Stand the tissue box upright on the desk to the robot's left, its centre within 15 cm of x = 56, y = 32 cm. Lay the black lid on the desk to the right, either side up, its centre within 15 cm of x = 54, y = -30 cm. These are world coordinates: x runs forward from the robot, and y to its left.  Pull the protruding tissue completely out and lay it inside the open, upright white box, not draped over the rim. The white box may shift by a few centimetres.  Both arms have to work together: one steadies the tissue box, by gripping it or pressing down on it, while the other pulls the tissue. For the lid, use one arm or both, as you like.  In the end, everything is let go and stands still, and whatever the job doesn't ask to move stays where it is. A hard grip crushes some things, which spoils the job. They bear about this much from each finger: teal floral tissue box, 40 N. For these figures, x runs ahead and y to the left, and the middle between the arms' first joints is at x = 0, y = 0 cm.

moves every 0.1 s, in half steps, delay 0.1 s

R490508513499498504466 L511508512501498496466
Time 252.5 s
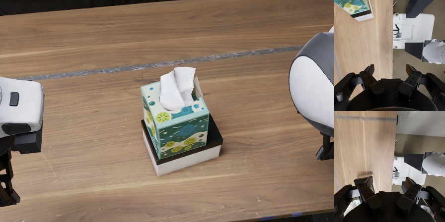C556 R560647343499600499517499402085e579561227 L440648324501600500513500401085e455562207

R480516526497496508466 L523514523503496492466
R468528542496494516469 L539526542504494486469
R456538557493492519478 L555538556503492480478
R448544568493490523488 L564546563501490478488
R446548573493490523500 L566550567501488476500
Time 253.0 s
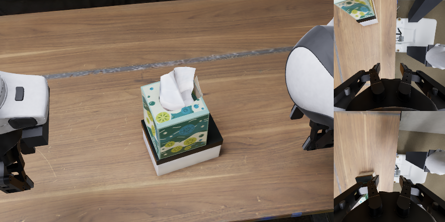C556 R557650347493600499519500402052e579559232 L444650328507600504515503401052e454560210

R445548577491490525500 L565550569501486476500
R445548577491490523500 L565548571501486476500
R447548578493490523500 L563546571501486476500
R447548580493490523500 L563544571501486478500
R447548580493490523500 L563544571501488478500
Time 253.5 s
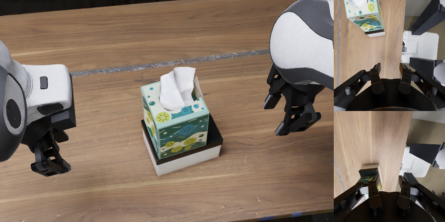C556 R548657358480598494524499403051e578555251 L456658340521598508521504402051e451556223

R447548580493488523500 L563544571501488476500
R447550580495488524500 L563546573501488476500
R447550580495490524500 L561548573503490476500
R449550578495490522500 L559548573503492478500
R452548574495490520500 L553546568503494480500
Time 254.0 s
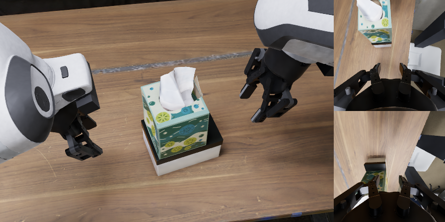C556 R539664370466593488529498404051e574554269 L467665351533593513530503405051e449554237

R461538561496492516500 L541538556502496484500
R467532552496492514500 L536532549502496486500
R472526543496492514500 L528528544502496488500
R473520535496494514500 L527524538501496490500
R478516529496494512500 L524522533503498490500
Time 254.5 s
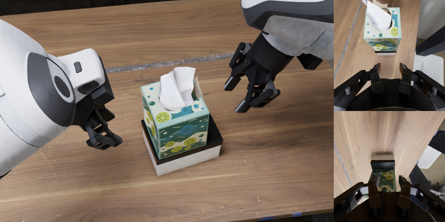C556 R533670379459590485532499405051e570557283 L474670359541590515534501406051e450554248

R481514524497494510500 L520520529503498492500
R486510516497494508500 L515516522
R486510514497496508500 L513516520
R486510514497496508500 L513514520501500494500
R484512516497496510500 L515516522501500494500
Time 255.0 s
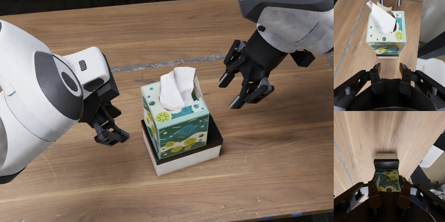C556 R531672382457589484534500406051e569558288 L477672362544588517535500406051e450554253

R484512516497494510500 L515516522503498494500
R488510513497496508500 L512516518
R493508509497496506500 L508514513
R495506505 L507512511
R495504503 L505510509
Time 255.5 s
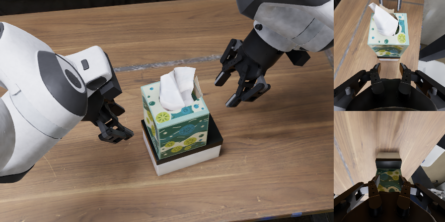C556 R529674384455588483534500406051e568559291 L478673364546587518536500407051e451555255

R496502501 L505508509
R496502501 L503508506
R498502502 L503506505
L502504502
hold
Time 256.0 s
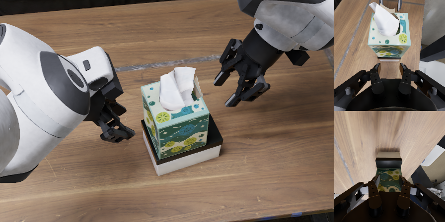C556 R529674384453587482535500406051e567560292 L479674365546587518536501407051e451555257

hold
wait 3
R481504491 L515504506
R464510485 L531508512500502500500
R442514478 L550514521
R429520470500504498500 L561518526
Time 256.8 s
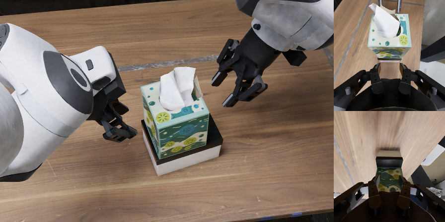C556 R526674384453586481536500407051e567560292 L481674366547586519536501407051e452555258

R447518477503506496500 L549516523
R458516480503506496500 L540514520
R470510484503506496500 L532508518
R483506490503508496500 L520502513
R489504490503508496500 L517498508
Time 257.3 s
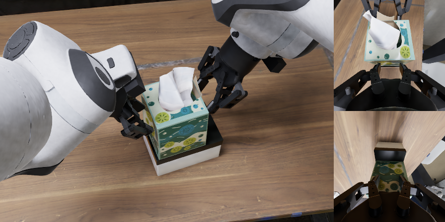C556 R517676381452586480538499407051e565560292 L488676369547587518533502406051e454556262

R490496486503506496500 L516492504
R490490485503506496500 L516484500
R490476483503506496500 L516470498
R489462480503506496500 L517456496
R489450478 L517444494
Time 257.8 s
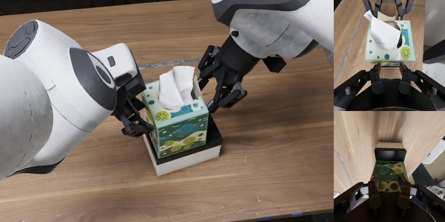C556 R517675381452586481536500407051e565560292 L488676370547587519534502406051e454556262

R491442477 L517436492
R491454475 L518446488
R492468473 L516460486494500497500
R490482470 L516472486492500497500
R490490470 L514480486492500497500
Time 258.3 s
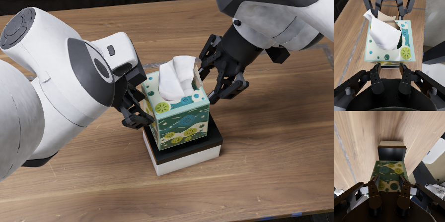C556 R517668382452586484535502406051e566558288 L488670371546586520535504406051e453555259

R490492470 L514484486492500499500
R489492474 L514482488494500499500
R489492478 L513482492
R488494482 L513484496
R488498486 L512488498
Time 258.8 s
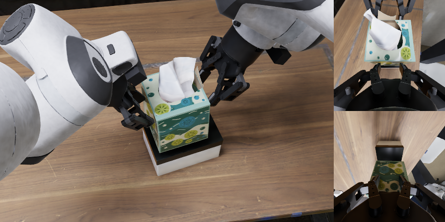C556 R518667380453587483534500406051e567558286 L489669369546587518534501406051e453555258

R488500486 L512490498
R487502488 L512490500
R487502488 L512490500
R487502488 L512490500
R487500488 L512490500
R487500488 L512490500
R487500488 L512490500
R487500488 L512490500
R487500488 L512490500
R487500488 L512490500
R469502492 L494490501
R450502493 L473492504
R424502498 L449492507
R405502503 L430490511
R392506508 L417490515
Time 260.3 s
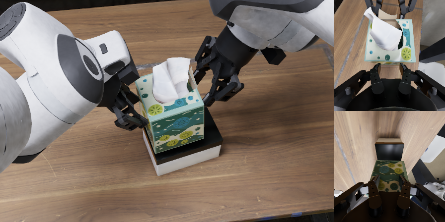C556 R515667380454587483534500406051e567558286 L486669369546587517535499406051e452555257

R388512511 L413488518
R387518515 L414488521
R391520517 L416486523
R392522520 L418488525
R392522522 L418490527
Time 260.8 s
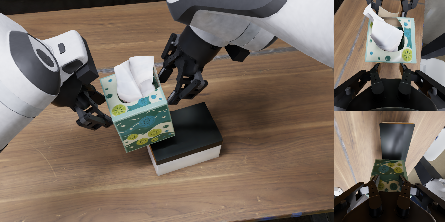C556 R496665380454587483534500406051e562559288 L467669369546587517536499407051e449555257

R392524524 L418498527
R390528525 L417506529
R392536526 L419520529
R392542526 L419530529
R396552526499498504500 L424540528
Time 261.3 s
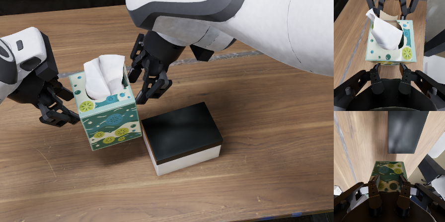C556 R480668381455588483535500406051e556563294 L451669371546587518536500407051e446556260

R398558526 L426548528
R401564527 L429554529
R403568527 L431558529
R405570530 L433560529
R405572530 L435562532
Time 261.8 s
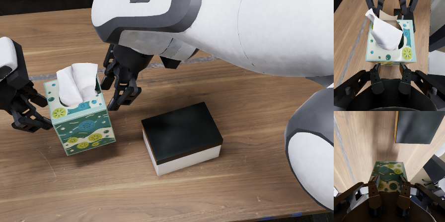C556 R466676382455588482536499407051e548569301 L436677372545588517535500406051e444558268

R407572530 L435562532503500496500
R407572530 L435562532
R424574528 L454566528
R442578524 L470568526
R465574523 L493564523
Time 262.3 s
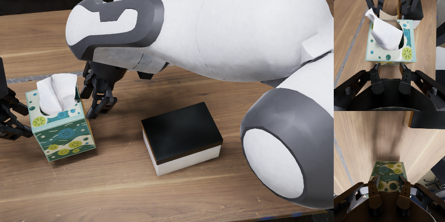C556 R454686383455588481536499407051e541577308 L424687373545588517536500407051e441562278

R481568522 L505558521
R487554520501502506500 L509548521
R487544520503500506500 L507540519
R487530522503500506500 L504528519
R487522522503498506500 L500518516
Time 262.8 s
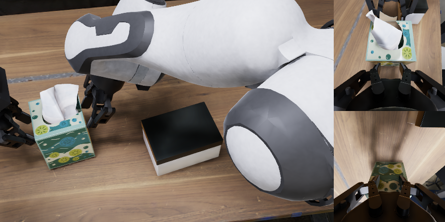C556 R453696384456588481535497406051e538581311 L423696374546587516535498406051e440566284

R495516525505498507500 L494512513
R502514529505498507500 L486510510
R502514527505498507500 L486510510
R508512529503500506500 L483508508
R514512530503500506500 L479506503
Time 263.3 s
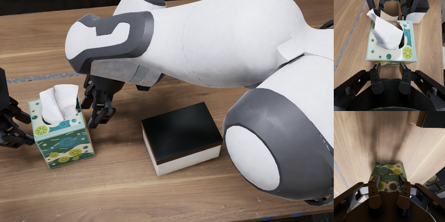C556 R453696384456588481535497407051e538581311 L423696374546587516535499406051e440566285

R520510533503500506500 L476506499
R524508533503500506500 L472506496
R526508534503500505500 L475506493
R522508531503498505500 L479508493
R521508527503498505500 L483510492
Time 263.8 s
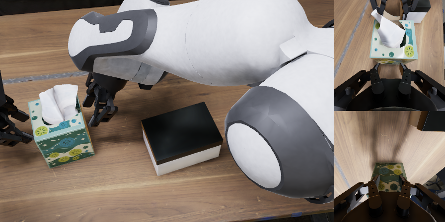C556 R454696385455587481535498406051e539581312 L421695375546587518536500407051e439566285

R517508524 L485510492
R517508524 L487510492
R517508524 L487510492
R517508524 L489510492
R515508522 L493510495
